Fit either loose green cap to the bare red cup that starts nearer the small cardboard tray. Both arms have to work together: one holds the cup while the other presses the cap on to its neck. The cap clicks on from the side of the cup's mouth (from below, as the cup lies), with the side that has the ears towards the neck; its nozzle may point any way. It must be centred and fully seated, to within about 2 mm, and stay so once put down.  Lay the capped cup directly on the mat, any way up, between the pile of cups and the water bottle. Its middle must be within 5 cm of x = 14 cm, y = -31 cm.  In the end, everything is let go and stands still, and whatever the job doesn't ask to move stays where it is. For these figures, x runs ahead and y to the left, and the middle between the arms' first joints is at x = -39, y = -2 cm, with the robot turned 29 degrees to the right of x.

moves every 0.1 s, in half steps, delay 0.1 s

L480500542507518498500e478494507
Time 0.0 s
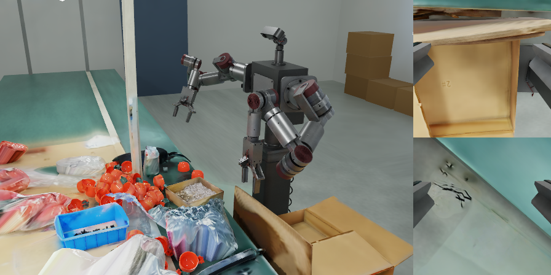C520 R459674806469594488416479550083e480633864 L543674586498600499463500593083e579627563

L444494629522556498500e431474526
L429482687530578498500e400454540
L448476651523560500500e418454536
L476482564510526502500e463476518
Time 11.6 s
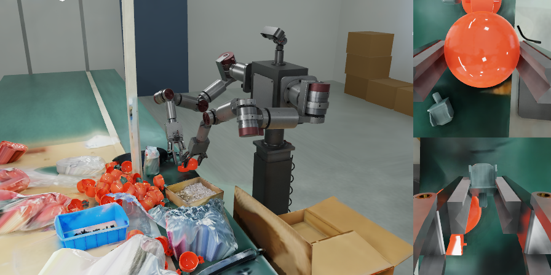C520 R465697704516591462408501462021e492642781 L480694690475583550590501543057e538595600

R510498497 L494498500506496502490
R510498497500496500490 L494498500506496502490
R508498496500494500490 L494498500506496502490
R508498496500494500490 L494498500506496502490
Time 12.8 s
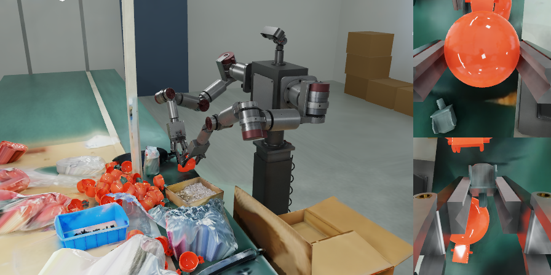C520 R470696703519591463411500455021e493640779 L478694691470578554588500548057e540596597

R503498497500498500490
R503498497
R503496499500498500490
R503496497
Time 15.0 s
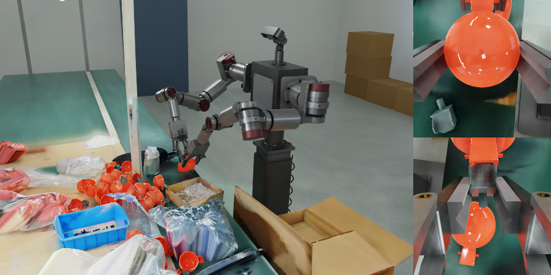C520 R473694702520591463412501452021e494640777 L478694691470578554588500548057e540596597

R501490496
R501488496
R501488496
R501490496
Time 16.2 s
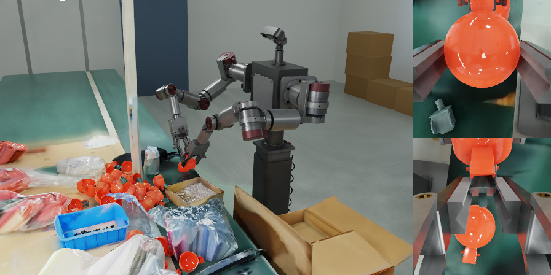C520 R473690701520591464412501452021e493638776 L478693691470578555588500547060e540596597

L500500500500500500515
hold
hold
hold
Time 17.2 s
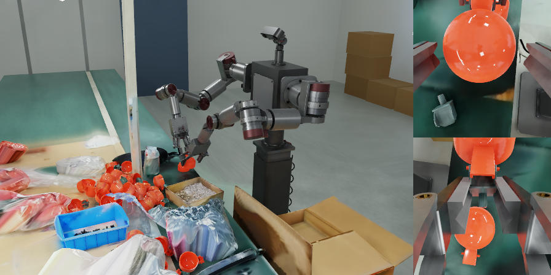C520 R473690701520591464412501452021e493638776 L480691689470578554588500548075e541594594

L502484488
L507480486
L505482487
L503482486
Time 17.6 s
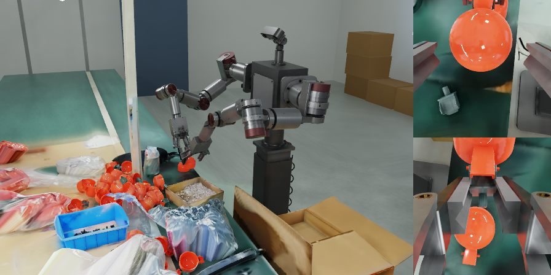C520 R473690701520591464412501452021e493638776 L481688686470578554588500548075e542592591

L506478485
L503484492
L499494497
hold
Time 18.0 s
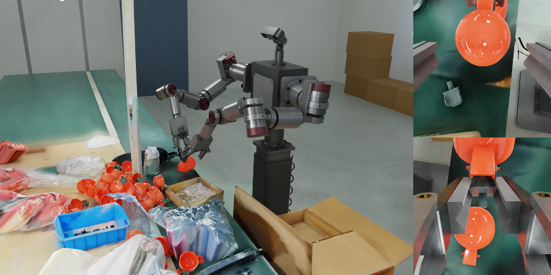C520 R473690701520591464412501452021e493638776 L481685684470578554588500548075e544590589

hold
R500502500e501498498
R498504499502504501490e501500498
R494508498506512500490e503500497
R491512497508516501490e504500495
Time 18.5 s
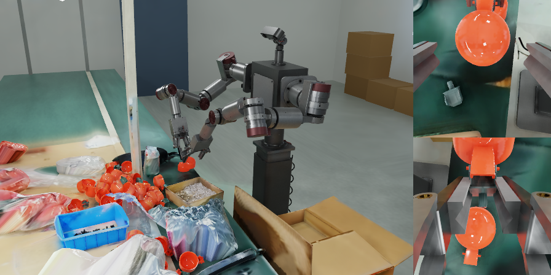C520 R473690700519591464410502457021e494638776 L481685684470578554588500548075e544590589

R487514495508520503490e508504496
R485518494508526503490e510506497
R483520494508530503490e510506495
R479520492507532505490e510506495
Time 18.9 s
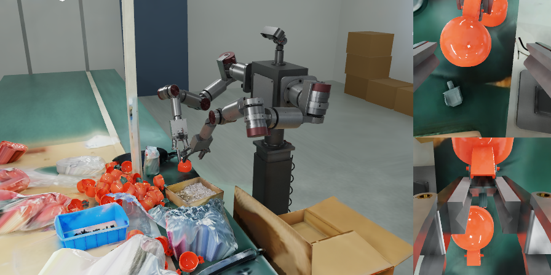C520 R469693699510594467403502476021e495638774 L481685684470578554588500548075e544590589

R477520492507536505490e513506494
R476518491507538505490e514504492
R474516490504540506490e514504492
R473514488502542507490e513506494
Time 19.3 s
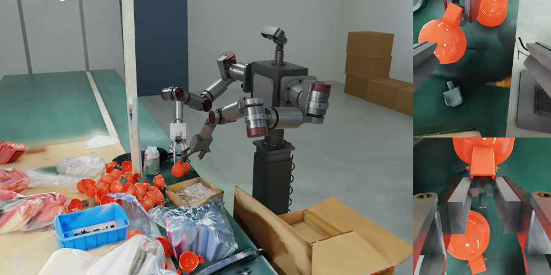C520 R464697697497595470400499507021e498639773 L481685684470578554588500548075e544590589

R473512486501542509490e513506494
R473510486498540510490e515506493
R473506486497540509490e515506493
R474502484495540509490e515506495
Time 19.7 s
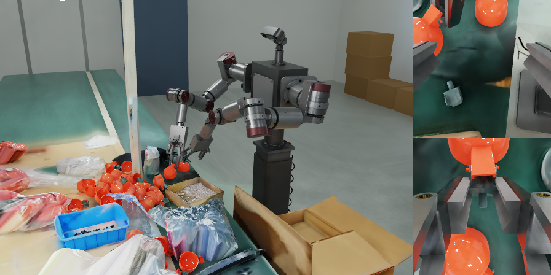C520 R457699694482594472408494540021e500640772 L481685684470578554588500548075e544590589

R475498482492536510490e515506495
R477496483490534511490e514508497
R479494482488534510490e514508497
R481494482486530508490e512504496
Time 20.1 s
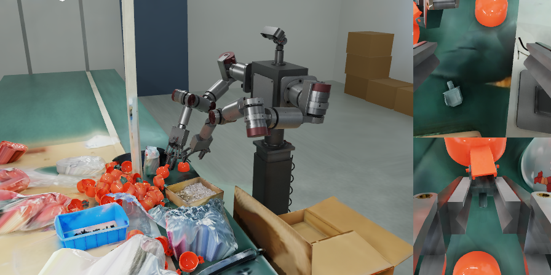C520 R452698691467590473424492565021e503641771 L481685684470578554588500548075e544590589

R484492481486526508490e510504495
R487492484489524507490e510502495
R488490485489520507490e508500495
R490490486490516505490e508502496
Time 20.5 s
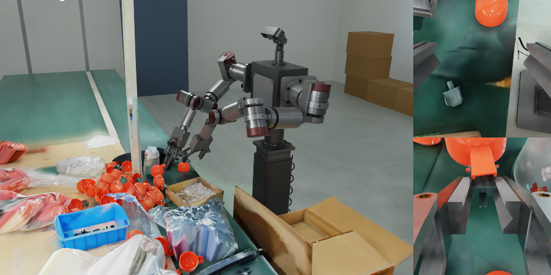C520 R449696687457586471438496579021e505642770 L481685684470578554588500548075e544590589

R493492489492514504490e505502498
R496494492494510504490e505502498
R498496495e504504501
Re502502501
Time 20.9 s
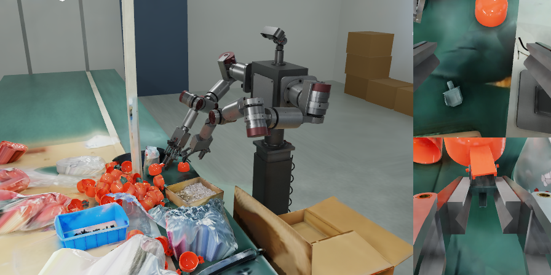C520 R448695685453583471444498583021e506642770 L481685684470578554588500548075e544590589

hold
hold
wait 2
R498512499
R496524499
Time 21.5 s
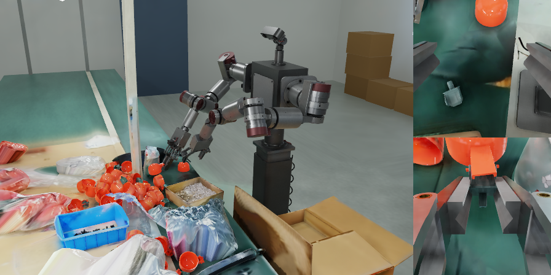C520 R447695685453583470444498583021e506642770 L481685684470578554588500548075e544590589

R496528499
R499518502
R500518500
R498526499
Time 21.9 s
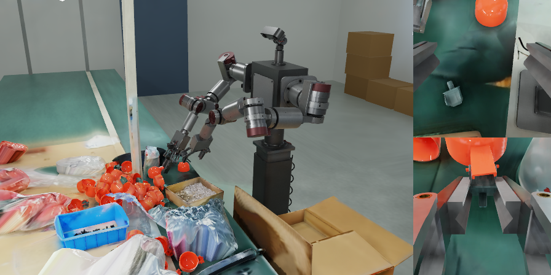C520 R447700684453583470444498583021e507643770 L481685684470578554588500548075e544590589

R498524499
R498522499
R498524499
R497522501
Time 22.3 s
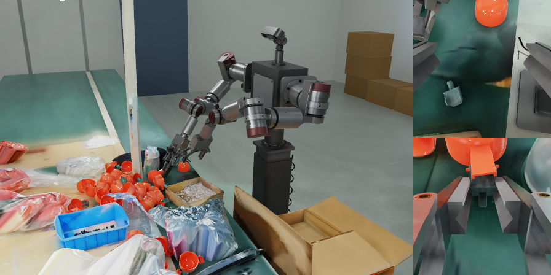C520 R446705684453583470444498583021e507644770 L481685684470578554588500548075e544590589

R499516502
R500508500498500499514
R500502500498500499514
R499504502500500500510
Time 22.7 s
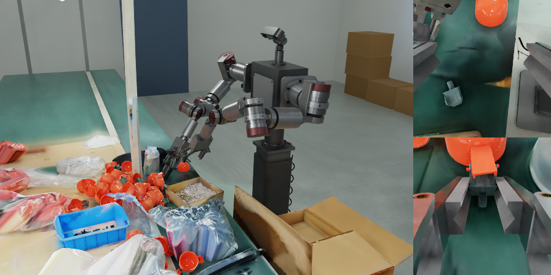C520 R447707684453583470444498583032e508644771 L481685684470578554588500548075e544590589

hold
hold
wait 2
R503492503500500500509
R507484505500500500509
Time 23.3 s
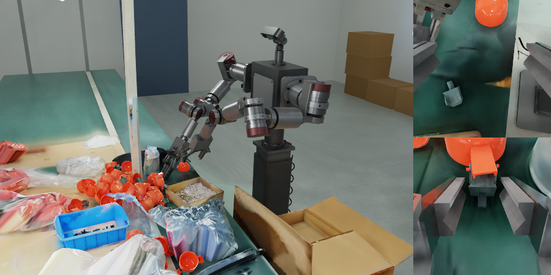C520 R447706684453583470444499583035e508645771 L481685684470578554588500548075e544590589

R507478505500500500506
R509476505
R508478503
R507478505e489496500
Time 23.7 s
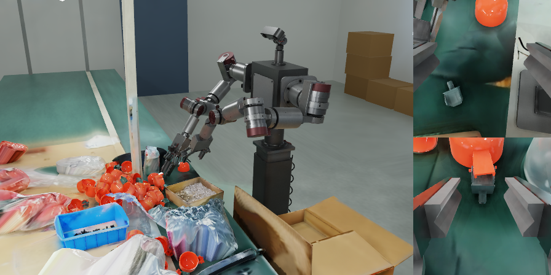C520 R448702685453583470444499583041e508645772 L481685684470578554588500548075e544590589

R507476505e487494501
R505474504
R502482501
R502482501
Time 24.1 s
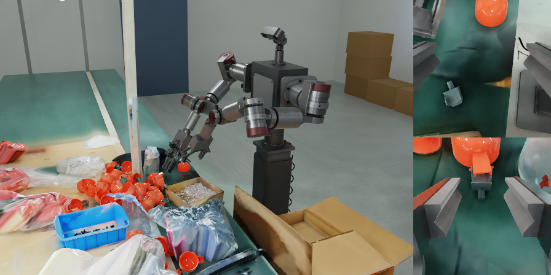C520 R450698686453583470444498583041e506645772 L481685684470578554588500548075e544590589

R505476504
R505472504
R504482501
R501494498
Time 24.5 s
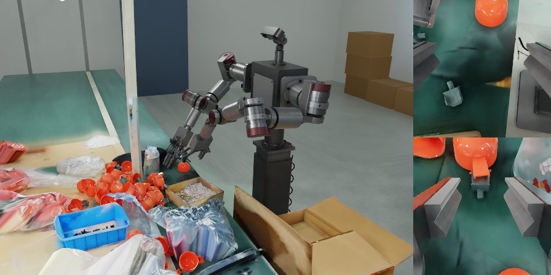C520 R451694687453583470444498583041e506644771 L481685684470578554588500548075e544590589

hold
hold
hold
hold
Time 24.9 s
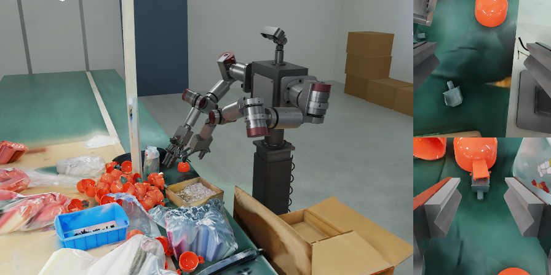C520 R450693687453583470444498583041e506644771 L481685684470578554588500548075e544590589

hold
hold
hold
hold
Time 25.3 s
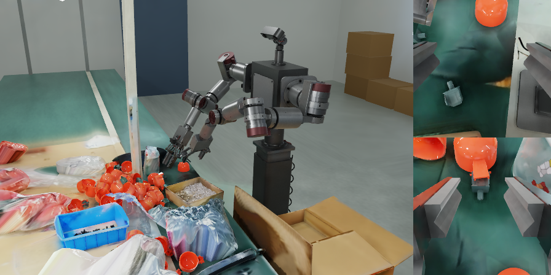C520 R450693687453583470444498583041e506644771 L481685684470578554588500548075e544590589

hold
hold
hold
hold
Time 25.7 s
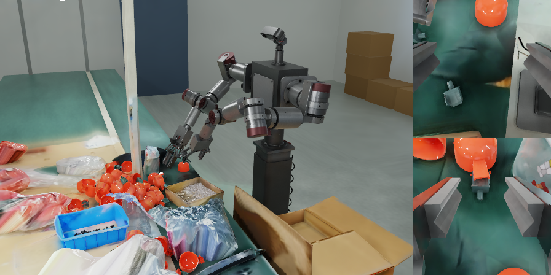C520 R450693687453583470444498583041e506644771 L481685684470578554588500548075e544590589

done
